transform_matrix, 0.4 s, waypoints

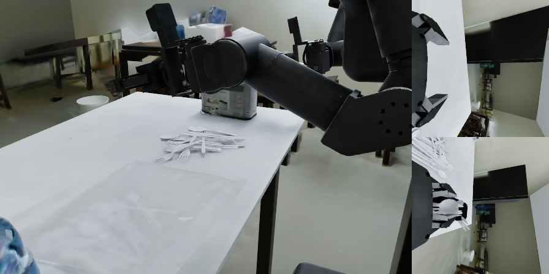R 333 -249 169, 97 19 -17, 19 -98 -3, 45. L 454 213 201, 94 -17 -30, -17 -99 1, 107. Camera -50 860 392, 40 -84 -37, -90 -44 0
right matrix: 0.176 0.189 0.966 0.333 0.007 -0.982 0.191 -0.249 0.984 -0.027 -0.174 0.169; gripper: 0.045
left matrix: 0.293 -0.169 0.941 0.454 -0.037 -0.985 -0.166 0.213 0.955 0.013 -0.295 0.201; gripper: 0.107

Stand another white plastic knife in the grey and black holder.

right matrix: 0.274 0.187 0.943 0.316 0.016 -0.982 0.190 -0.244 0.962 -0.037 -0.271 0.188
